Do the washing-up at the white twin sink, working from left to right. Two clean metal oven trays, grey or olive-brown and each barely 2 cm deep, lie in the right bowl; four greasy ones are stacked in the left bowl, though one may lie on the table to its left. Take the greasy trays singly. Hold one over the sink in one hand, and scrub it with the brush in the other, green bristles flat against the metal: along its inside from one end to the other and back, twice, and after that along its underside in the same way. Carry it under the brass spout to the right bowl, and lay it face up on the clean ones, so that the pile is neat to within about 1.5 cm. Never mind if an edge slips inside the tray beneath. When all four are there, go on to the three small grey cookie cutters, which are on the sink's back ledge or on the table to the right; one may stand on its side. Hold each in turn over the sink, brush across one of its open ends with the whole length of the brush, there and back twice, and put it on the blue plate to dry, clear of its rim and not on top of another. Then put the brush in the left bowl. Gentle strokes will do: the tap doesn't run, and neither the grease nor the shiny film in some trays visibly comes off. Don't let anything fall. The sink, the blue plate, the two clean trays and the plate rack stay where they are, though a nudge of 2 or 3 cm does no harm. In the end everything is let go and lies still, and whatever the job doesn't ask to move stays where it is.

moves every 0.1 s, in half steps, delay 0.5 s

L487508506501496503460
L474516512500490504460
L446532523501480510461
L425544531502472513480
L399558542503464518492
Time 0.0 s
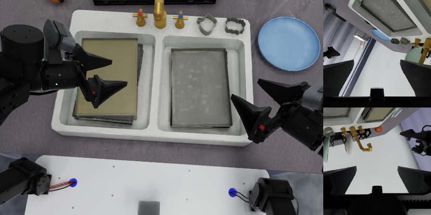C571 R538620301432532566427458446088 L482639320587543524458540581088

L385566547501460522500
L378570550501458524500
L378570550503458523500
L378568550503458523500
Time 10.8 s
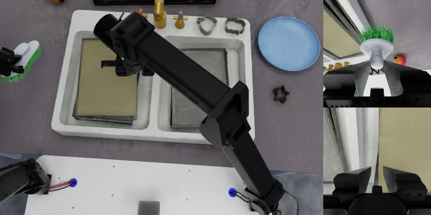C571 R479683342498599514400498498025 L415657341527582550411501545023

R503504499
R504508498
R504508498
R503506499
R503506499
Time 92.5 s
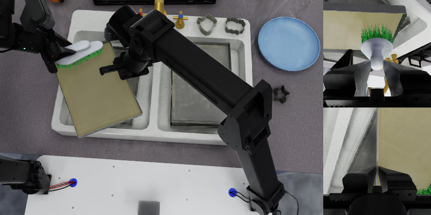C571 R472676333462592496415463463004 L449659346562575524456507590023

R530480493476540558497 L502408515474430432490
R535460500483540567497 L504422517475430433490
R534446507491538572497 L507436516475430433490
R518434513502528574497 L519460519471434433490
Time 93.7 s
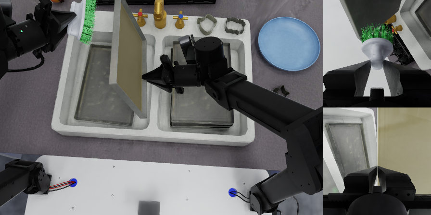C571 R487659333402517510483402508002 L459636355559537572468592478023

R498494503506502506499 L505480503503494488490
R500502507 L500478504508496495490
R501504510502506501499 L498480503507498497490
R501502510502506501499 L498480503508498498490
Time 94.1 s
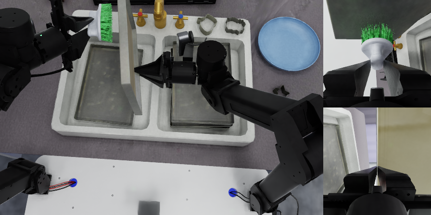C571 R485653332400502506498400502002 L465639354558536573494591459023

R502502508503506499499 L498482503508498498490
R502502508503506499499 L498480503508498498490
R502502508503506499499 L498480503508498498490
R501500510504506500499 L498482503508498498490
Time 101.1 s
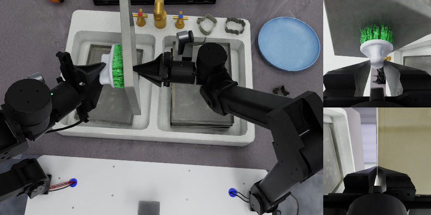C571 R484652332400500507500400500002 L474636316558531575499592462023

L498476691509512496490
L502472649510512495490
R499500494 L505472602510510495490
R500500493 L483478539508508495490
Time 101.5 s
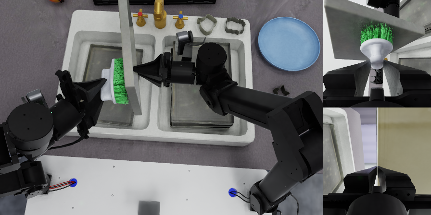C571 R484652333400500508500400500002 L473638324556534576500591459023

R498500492 L461484502505504496490
R500506500499500494499 L458494488510506511490
R503512511498506487499 L466506493512508526490
R507520516498512480499 L466514493516514538490
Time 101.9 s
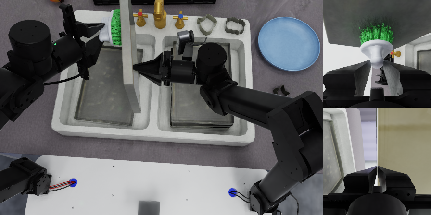C571 R485652334400500510500400500002 L471638355557534575500591459023

R508522517500514474499 L460512492519518545490
R514530511499514464499 L450512490522524556490
R519538507497514456499 L443516486522530563490
R527544502496512446499 L433524480522536567490
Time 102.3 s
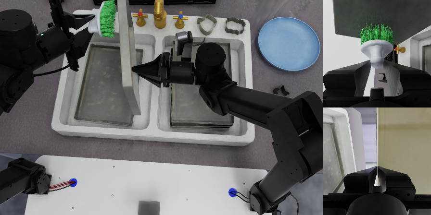C571 R484654333401505509495400502002 L463639355558535574492592462023

R533546499497510437499 L430528476521540569490
R540542496495506431499 L427526474518544570490
R544538494496504427499 L424524475517546572490
R546538493494502426499 L420524477517548572490
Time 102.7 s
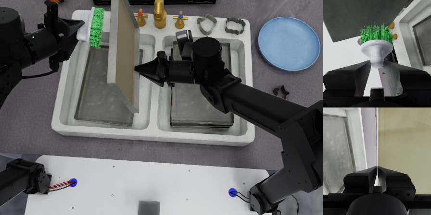C571 R485659335404524517476403504002 L455642353555545571462589473023

R550542491493502423499 L420526477514548572490
R557544488491500427499 L422522478514548569490
R559538487492498429499 L424520479513548567490
R557528488493496439499 L434516481510546556490
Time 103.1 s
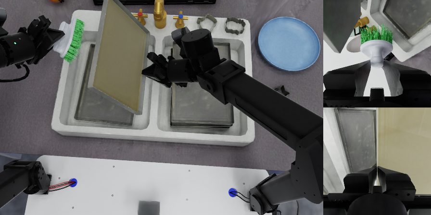C571 R488666336423561521440421508002 L440648349549561563425566494023

R552520487495494447499 L444512480507542549490
R545512488496496457499 L457508483506534539490
R539508491497496463499 L464504485504530531490
R526504492497498477499 L482500491503518518490
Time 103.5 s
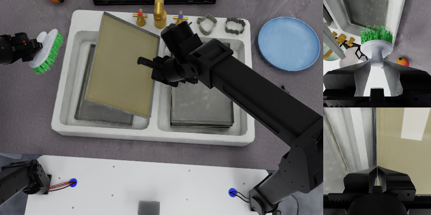C571 R494674335458589518411456509002 L425653345537575556407530522023

R518504494497500489499 L495498497502510508490
R511502497 L503496499
R510500499 L503494499
R510500499 L503496499
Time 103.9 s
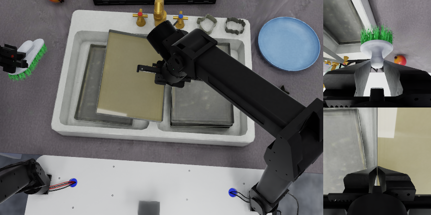C571 R500678333483597515402482505002 L416656341529581551410505543023

R508502498 L502494501
R508502498 L502494501
R508500498 L502494501
R508500498 L502496501
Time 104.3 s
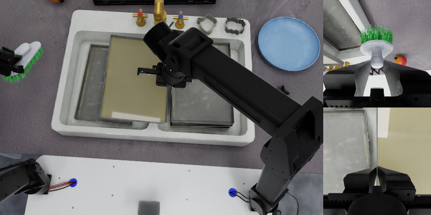C571 R501679333487598515401486504002 L415657340527582550411502546023

R508502498 L502496501
R508502498 L502496501
R508502498 L502496501
R510502499 L502496501
R510502499
R507502500
R507500500
R507500500
R507500500
R506500499
R506500499
R506500499
R504500500
R504500500
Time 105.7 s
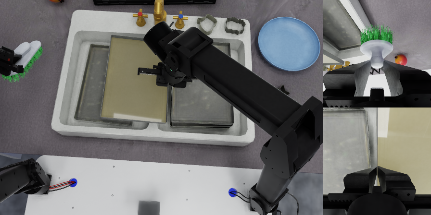C571 R501679333487598514401486504002 L415656341528582550411502546023

R504500500
R504500500
R512502507
R519502514500502496499
R538502526501502494499
R552504534502500492499
R574504536502500492499
R588506533502498492499
R599504514501498494499
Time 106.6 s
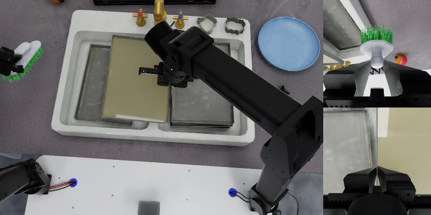C571 R503679334488598514401487506002 L415656341528582550411502546023

R600500501
R602502483
R600504475
R584508474500496500499
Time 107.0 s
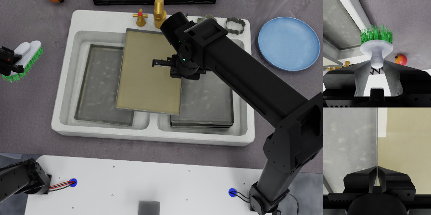C571 R516681340493599515401492507002 L415656341528582550411502546023

R569510479501498498499
R545514488502496497499
R530514493502496497499
R513512501502494497499
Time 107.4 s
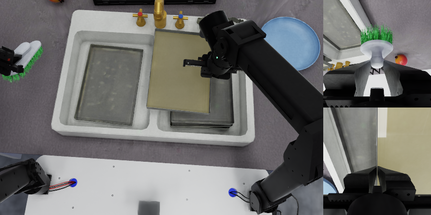C571 R537681338496599515400494508002 L415656341528582550411502546023

R505508503504496498499
R500504500500498500499
R498502492496502502499
R499502490
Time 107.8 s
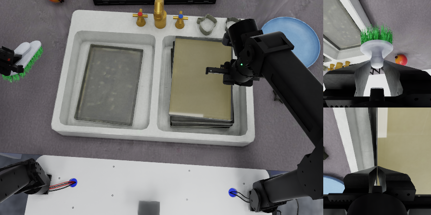C571 R548685336499599516400498507002 L415656341528582550411502546023

R498502492
R498502492
R498502492
R498502492
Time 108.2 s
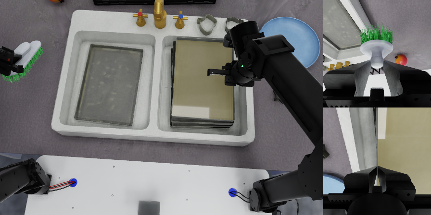C571 R548685336499599517400498506002 L415656341528582550411502546023

R498502492
R500502493
R500502493
R500502493
R497502493
R498502492
R500502493
R500502493
R500502493
R500502493
R500502493
R499502494
R497502493
R499502494
R499502494
R499502494
R499502494
R499502494
R498502496
R498502496
R498500496499500502523
R499498497499500502523
R502496501501500498516
R504494505
R507486504
R509478505
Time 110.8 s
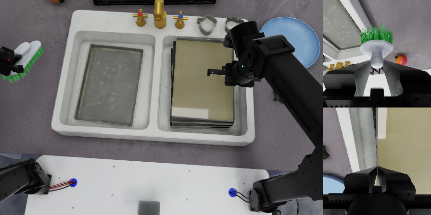C571 R547685335497599515400496506015 L415656341528582550411502546023

R498466503
R487458502
R457460497
R436468494500504493500
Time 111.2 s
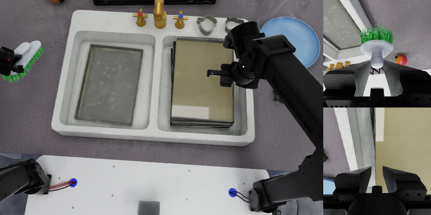C571 R547684335496599515400495507024 L415656341528582550411502546023

R404488493497504493500
R388502492498508492500
R377510495500506493500
R377510502501506494500
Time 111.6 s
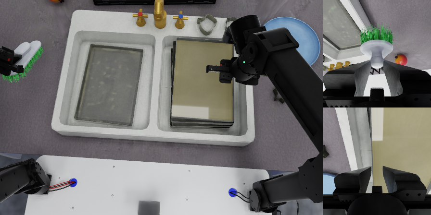C571 R543677335496599516400495506024 L415656341528582550411502546023

R379512510501504494500
R377514514502502492500
R384524518502502492500
R390532519504502493500
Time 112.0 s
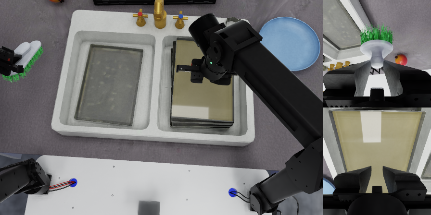C571 R517675332497599513400496506024 L415656341528582550411502546023

R415554523504504493500
R434572523502506492500
R463582529505508491500
R483584532509510494500
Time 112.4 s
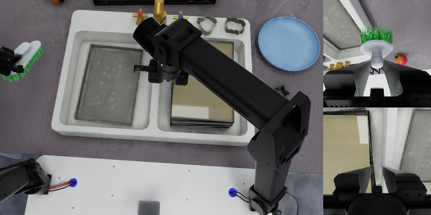C571 R494677334497599512400496506024 L415656341528582550411502546023

R496564530510508495500
R499548528509506496500
R504524517505502496500
R507510504503496495500
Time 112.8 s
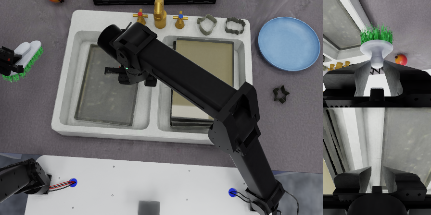C571 R480689337499599511400498509024 L415656341528582550411502546023

R506506501501496494500
R505504503503496495500
R502504504
R502506504
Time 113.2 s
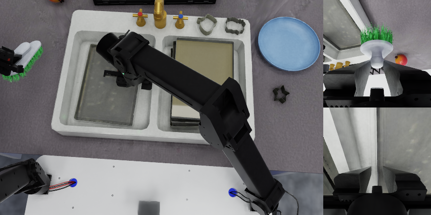C571 R478698340499599513401497512024 L415656341528582550411502546023

R504504505
R503502507
R503502507
R503502507
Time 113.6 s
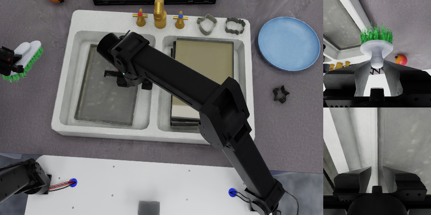C571 R479698339499599512401498512024 L415656341528582550411502546023

R503502507
R503502507
R503502507
R503502507
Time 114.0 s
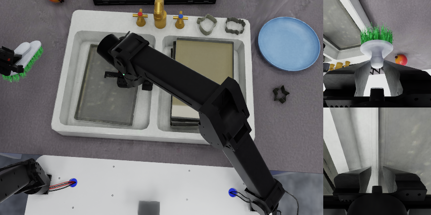C571 R479698339499599512401498511024 L415656341528582550411502546023

R502502504
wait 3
R502508501
R502514501
R500516500
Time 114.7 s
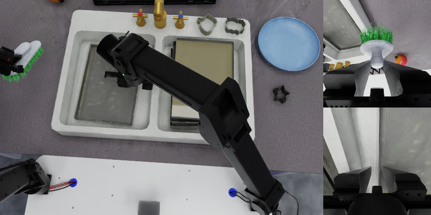C571 R479698340500599514401499510024 L415656341528582550411502546023

R500518500
R502520501
R502518501
R502516501
R502516501
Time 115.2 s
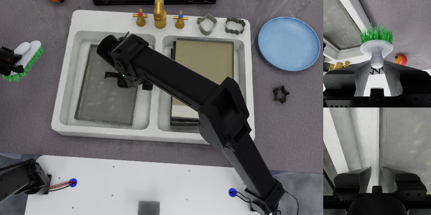C571 R479699340501599514401499510024 L415656341528582550411502546023

R502518501
R502518501
R500500500
hold
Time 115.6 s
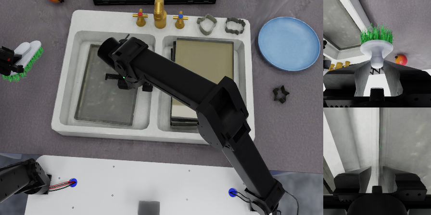C571 R479702340501599514401499510024 L415656341528582550411502546023

hold
hold
R501504498500500500477
R501504498500500500477
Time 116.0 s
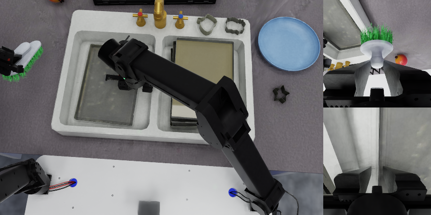C571 R479703340500599514401499510024 L415656341528582550411502546023

R501504498500500500489
R504504498
R506504499
R504502498
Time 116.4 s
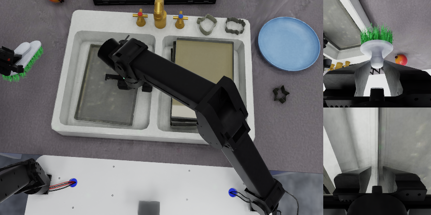C571 R479703340500599514401499510011 L415656341528582550411502546023

R504492498
R504482498499500502499
R501460494499500509499
R498440492501500514499
R490422496501496522499
R482416498501490524499
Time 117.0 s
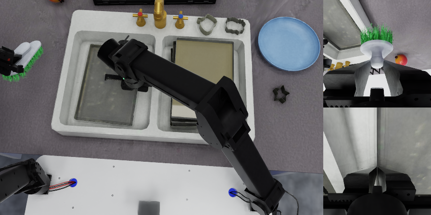C571 R478703340500599515401498510002 L415656341528582550411502546023

R480428497500480523499 L512496500500506500490
R476438497500474523499 L524490503499514502490
R473450498499466525499 L551480508496532502490
R472456499499462525499 L569474510496546502490
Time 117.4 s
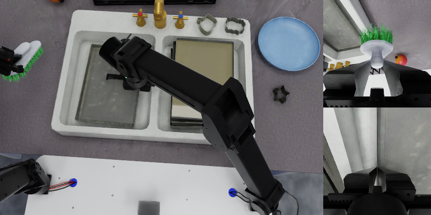C571 R479695338496599514401495509002 L415656341528582550411502546023

R468456502498458527499 L591466512495562504490
R465454500498456527499 L603462512493570503490
R467458496497458524499 L601472511493566503490
R471466489494462522499 L594484508492560505490
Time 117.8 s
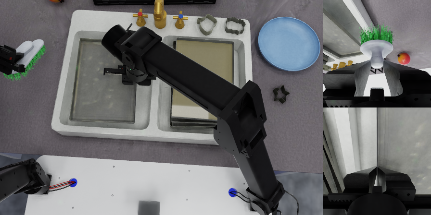C571 R478686337485598511401485495002 L420653342531582547416501554023

R478478489494470517499 L572510509493544503490
R481480488495478516499 L555532510494532501490
R482480496499490513499 L534546514496516500490
R480482502499498513499 L527550517498508499490
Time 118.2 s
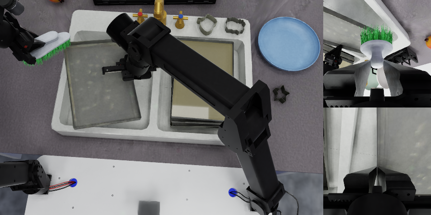C571 R474679336471596504408474470002 L440646345546584528448500585023

R482484503500500512499 L518540516499502497490
R483484501500500512499 L516526512
R484486499498500511499 L504516505
R484486499498500511499 L497514498496500502490
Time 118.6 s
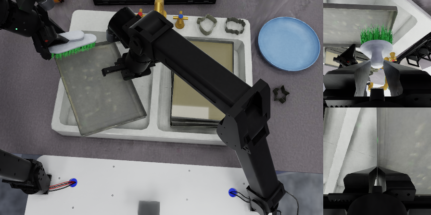C571 R474678334469595499413471461002 L449650346549585517464502593023

R484486499498500511499 L498510496
R484484499498498511499 L498506496
R484484499498498511499 L498506496
R488488497499498509499 L498506496
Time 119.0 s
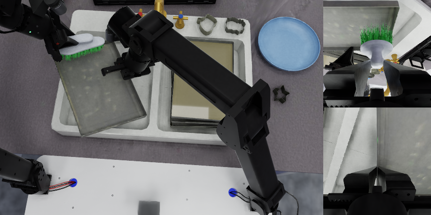C571 R474677334468595500413471461002 L451655348550585518465501594023

R490492496498500508499 L498506499
R490492496498500508499 L498506499
R489488498499498509499 L498506499
R489488498499498509499 L499506497
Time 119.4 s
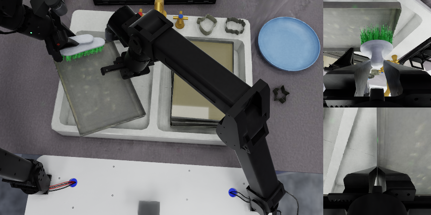C571 R473677335467594500413470461002 L451655348550585517465502593023

R489488498499498509499 L499506497
R489488498499500509499 L499506497
R489486498499500509499 L499506497
R489486498499498509499 L499504497
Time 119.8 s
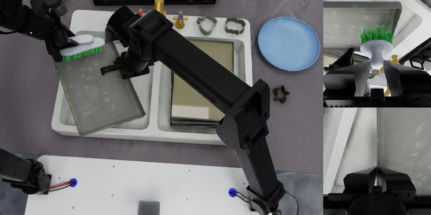C571 R473677335467595500413470461002 L451655348550585517465502593023

R489484498499498509499 L499504497
R489484498499500509499 L499504497
R489484498499500509499 L499504497
R489484498499498509499 L499504497
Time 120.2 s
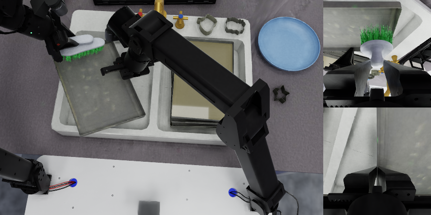C571 R473678335467595499413470461002 L451655348550585517464502593023

R489484498499498509499 L498504499
R489484498499498509499
R489484498499500509499
R489484498499500509499
R491486499500500507499
R493488500
R493488500
R493488500500498507499
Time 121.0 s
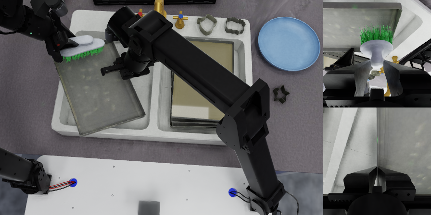C571 R473678334467594499413469461002 L451656348549585516464503593023

R493488500
R494490499
R497494498
R497494498
R497494498 L498506499
R496494500 L498512499
